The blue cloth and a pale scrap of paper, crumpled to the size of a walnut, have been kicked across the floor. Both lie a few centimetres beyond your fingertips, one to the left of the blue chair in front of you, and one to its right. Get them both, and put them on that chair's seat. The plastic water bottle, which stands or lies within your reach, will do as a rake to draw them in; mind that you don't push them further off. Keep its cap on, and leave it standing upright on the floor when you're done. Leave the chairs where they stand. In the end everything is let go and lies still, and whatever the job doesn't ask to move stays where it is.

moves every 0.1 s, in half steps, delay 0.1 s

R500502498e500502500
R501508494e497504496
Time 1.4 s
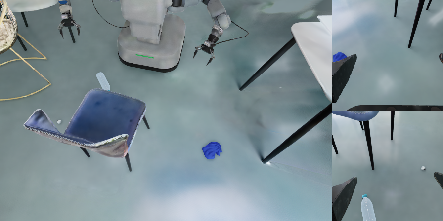C559 R350774540521561424403502475101e380743681 L567773499451556433418496557101e591743639

R502518487500500498500e495510493
R507528481499500496500e490514490
R510538474499502494500e487518486
R513548467501502492500e485522482
R518556462501500492500e480526477
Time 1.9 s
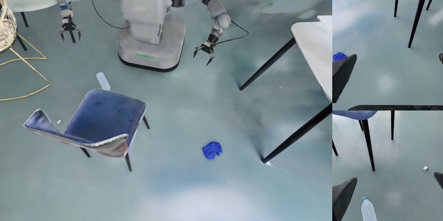C559 R351780535522560423403505476101e378746678 L567773499451556433418496557101e591743639

R523562457501500494500e479528475
R529570454503500493500e477530472
R539574453503498493500e474532468
R544578452505498493500e474532464
R552584450505496493500e471532460
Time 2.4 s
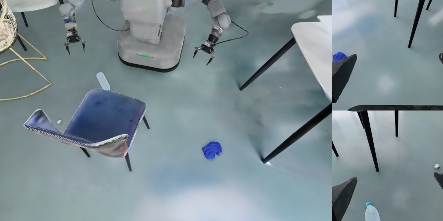C559 R357797524525561424403511477101e372753672 L567773499451556433418496557101e591743639

R559588451507496495500e471530458
R563590455508496499500e470528456
R572590459508494501500e469524452
R575590465508492501500e469522451
R576590473511490504500e469520449
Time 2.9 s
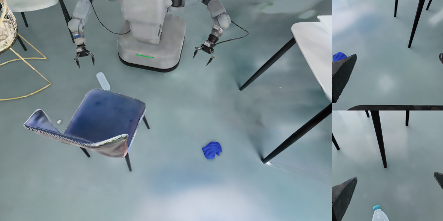C559 R372820513528565429404514475101e365760661 L567773499451556433418496557101e591743639

R574590479511490506500e469516449
R571588488510490508500e469512449
R566588497510490512500e469508451
R562584504511490514500e471506448
R555578511511488514500e471502450
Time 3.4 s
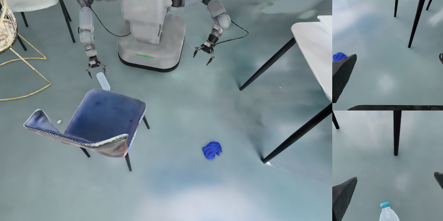C559 R389843509527573438405508469101e357763648 L567773499451556433418496557101e591743639

R546576518511488516500e473498452
R537574524509488517500e474496454
R527568530507488519500e476494457
R516564534507490519500e477490461
R510556535507490519500e479490463
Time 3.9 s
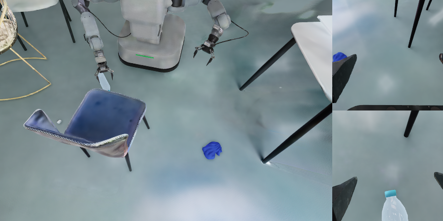C559 R398861515520582446408496460101e351763637 L567773499451556433418496557101e591743639

R502552534505490519500e482488467
R496546535505490517500e483488471
R492540536505492517500e485486474
R487532531503494516500e486488476
R489526528502494514500e488488480
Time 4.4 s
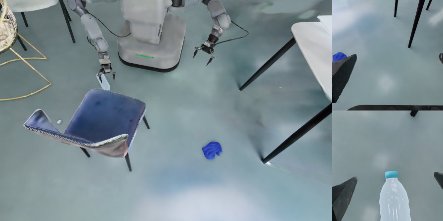C559 R398872523510586450413483453101e347760629 L567773499451556433418496557101e591743639

R486522525502494512500e491490483
R489518518502494510500e492492487
R488512514501496508500e494494491
R491506508e497496494
R496502503e498498498
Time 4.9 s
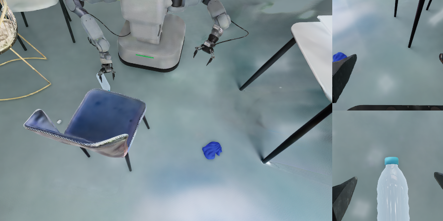C559 R395877528505588452417477449101e345758626 L567773499451556433418496557101e591743639

hold
hold
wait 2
R499514492503502504490
R500526486507504505490
R503548473511508506470
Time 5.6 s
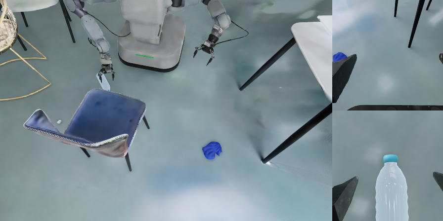C559 R394879528503588453417476449096e346760625 L567773499451556433418496557101e591743639

R502566465515510507475
R502564465511508506472e530558448
R495552470507506505484e518536450
R492546477505504503482
R497544480502502502489
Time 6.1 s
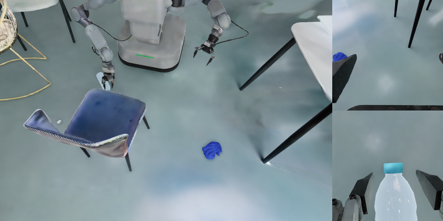C559 R395892520496592462415476452057e352774616 L567773499451556433418496557101e591743639

R496540487502500500487
R496534487502500500492e504508467
R494520491500500502495e498500474
R497506496
hold
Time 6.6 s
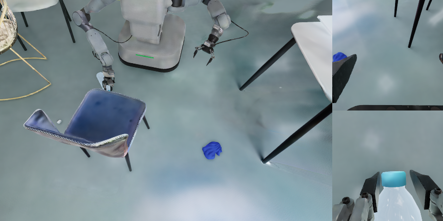C559 R394900517495593462415476452043e355777610 L567773499451556433418496557101e591743639

hold
hold
R502500500500502498495
R502500500500502498495
R500500500500500500494
R500500500500500500494
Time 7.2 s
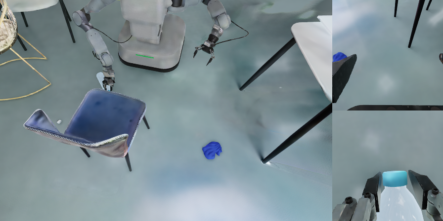C559 R394900517495593462415476453038e355777610 L567773499451556433418496557101e591743639

R502500500500500500494
R502500500500500500494
R500500500500500500494
R500500500500500500494
R500500500500500500494
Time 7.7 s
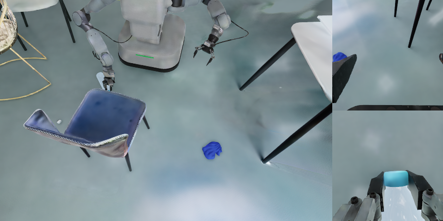C559 R394900517495593462415476453031e355777610 L567773499451556433418496557101e591743639

R500500500500500500495
R500500500500500500495
R494486503500502498507
R489470506502504498500
R475440508501508494500
R467416510501512492500e452428514
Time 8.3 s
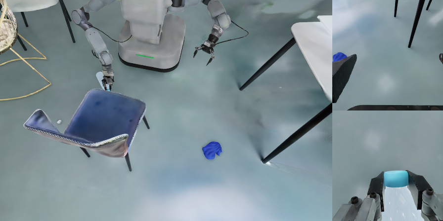C559 R392896519496593464414478455031e352773612 L567773499451556433418496557101e591743639

R454406518499518492500e447412519
R452402518498518490500
R451412531498522490500
R444418538498528490500
R446426554498530490500
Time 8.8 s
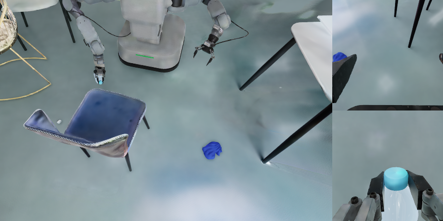C559 R379875526497594465405487472030e341752618 L567773499451556433418496557101e591743639

R445430560499532492500
R454440575499536492500
R459446582497538492500
R473458592498538490500
R484468596498540490500
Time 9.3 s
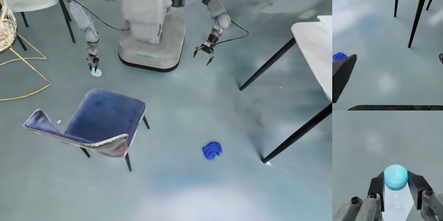C559 R366859544493593464400494506030e336724624 L567773499451556433418496557101e591743639

R502478595499542492500
R514486593499542492500
R527492587497540492500
R528496582497540494500
R529500560499530494500
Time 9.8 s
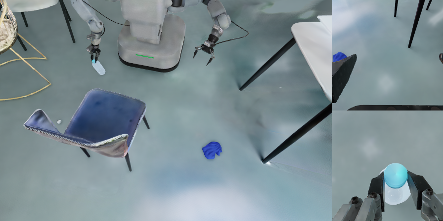C559 R366854566484592464410501543030e336712622 L567773499451556433418496557101e591743639

R523500541499518494500
R510500523499508496500
R506502511
R501502506
R501502504
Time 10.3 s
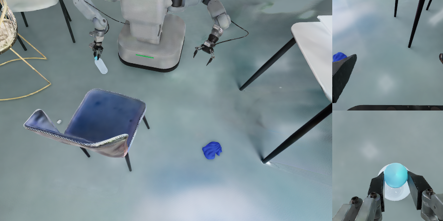C559 R369854573483592465415505553030e336713622 L567773499451556433418496557101e591743639

R501502504
R501502504
R501502504
hold
hold
R500500502502502500490
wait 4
R500486500
R500472500
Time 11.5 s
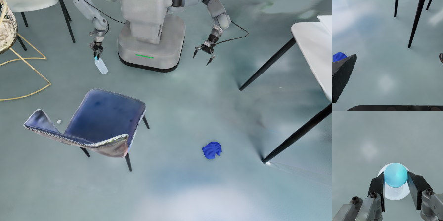C559 R369854574483592466416504554029e336712622 L567773499451556433418496557101e591743639

R492444479492498503490
R485422460487498506490
R470436420479500510490
R460460387472502513490
R452476364468502516490
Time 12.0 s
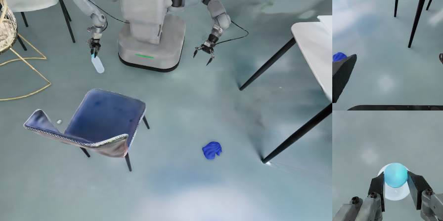C559 R365842565478588459416504553029e337704620 L567773499451556433418496557101e591743639

R452484364471502517490
R454488364472504517490
R454488364474506517490
R454488364474504517490
R454488364473504519490
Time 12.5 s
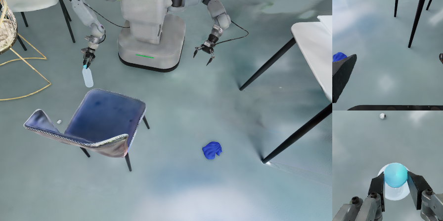C559 R354840533466573441416504554029e336725624 L567773499451556433418496557101e591743639

R457490378476506516490
R461492393480506514490
R468488420484504511490
R477488447489504506490
R485490472494502503490
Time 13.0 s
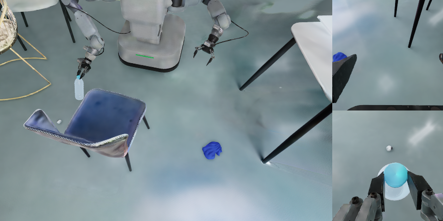C559 R347839508456560433417503556029e339747621 L567773499451556433418496557101e591743639

R493488483
R496488490
R496488490
R496488490
R496488490
R497490492
R499494496
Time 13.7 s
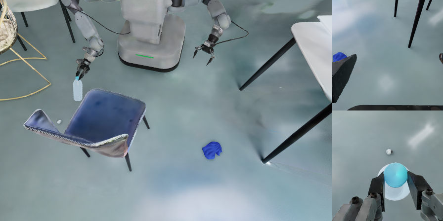C559 R346839506455558432418503557029e340749620 L567773499451556433418496557101e591743639

R500496498
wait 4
R489500486
R479500471
R458500444
R442500425
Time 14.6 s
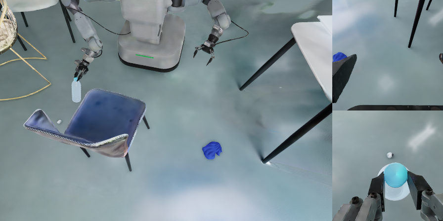C559 R343838501456558431417503556029e340750619 L567773499451556433418496557101e591743639

R425496405502502500490
R418498399
R415496395
R415500397502504500490
R413500397
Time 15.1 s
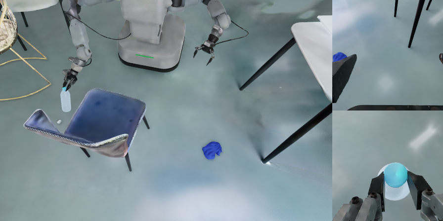C559 R327838477457559432417503556029e343758609 L567773499451556433418496557101e591743639

R411498396
R409500398502502500490
R412502400
R420514414
R433532430502504498490
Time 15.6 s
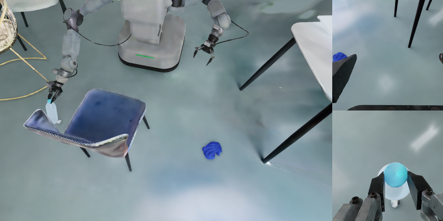C559 R308838450457560432417503555029e349766589 L567773499451556433418496557101e591743639

R460558468
R479568497
R496568515
R507558517
R519534529
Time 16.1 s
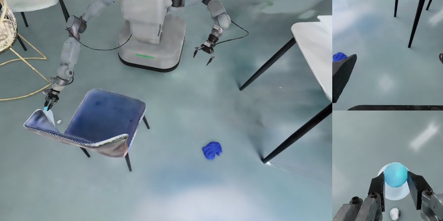C559 R301850444457561433418504557029e355770579 L567773499451556433418496557101e591743639

R529518542
R538506546
R542504545
R552506554
R558506563
